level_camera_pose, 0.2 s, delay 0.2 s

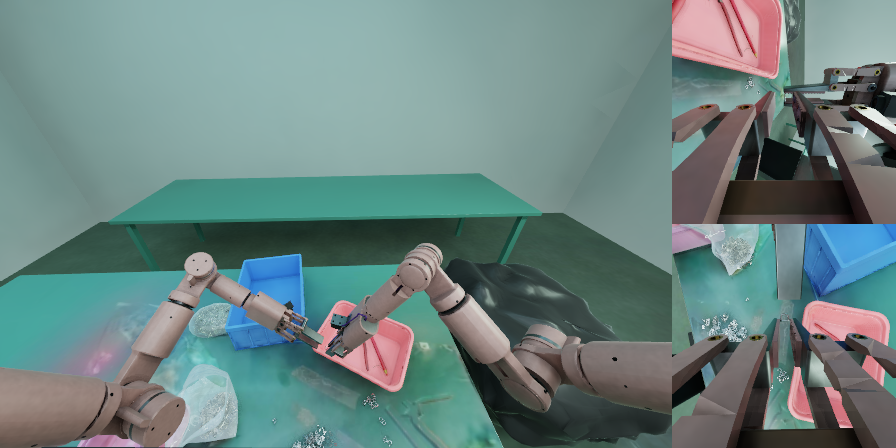R -20 576 328, -45 88 12, 27 1 96, 11. L -64 567 345, 85 48 -24, 46 -88 -13, 20. Base. Camera 786, -1 53 85, 100 2 0
R495644332455588512527501596011 L484642336585548476546412487020 B500500500

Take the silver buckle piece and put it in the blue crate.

R495644333454588513527500596005 L485642336585547475545412486015
